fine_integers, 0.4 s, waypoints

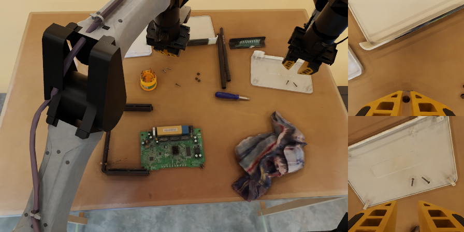R 416 -286 67, 4 0 -100, -51 -86 -2, 21. L 489 31 50, 17 -7 -98, -34 -94 0, 7. Camera 43 53 562, 44 -4 -90, -5 -100 2
41601,-28611,6686,-30205,8279,-608,2067,48886,3078,5025,30429,-5395,2872,667

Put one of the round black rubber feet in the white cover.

41950,-15078,8394,-31197,-3311,-636,2076,55494,11655,11357,30159,-5451,6161,108
